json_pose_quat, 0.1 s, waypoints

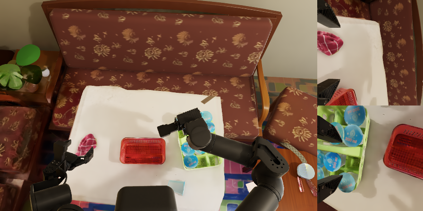R 459 -142 160, 13 -7 -99, 92 38 10, 75. L 367 333 157, 78 -20 -59, -25 -97 1, 108. Camera 58 -40 1220, 45 3 -90, 6 -100 0
{"right": {"position": [0.459, -0.142, 0.160], "rotation": [0.074, 0.556, 0.828, 0.009], "gripper": 0.075}, "left": {"position": [0.367, 0.333, 0.157], "rotation": [0.059, 0.885, -0.110, 0.449], "gripper": 0.108}}

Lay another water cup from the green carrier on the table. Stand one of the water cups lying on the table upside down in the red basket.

{"right": {"position": [0.516, -0.139, 0.157], "rotation": [0.160, 0.505, 0.846, -0.064]}}
